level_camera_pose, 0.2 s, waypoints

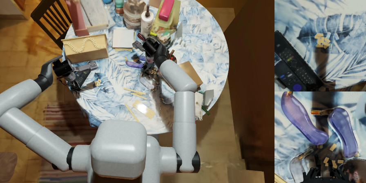R 73 1134 508, -1 100 0, 78 1 63, 17. L -366 1091 376, 0 100 0, 45 0 -90, 16. Camera 1177, 0 96 29, 100 0 0
R518784377499600500578501563017 L409773344500600500545500410016

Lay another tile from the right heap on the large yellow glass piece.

R520786378499600500578501563018 L409773344500600500545500410015
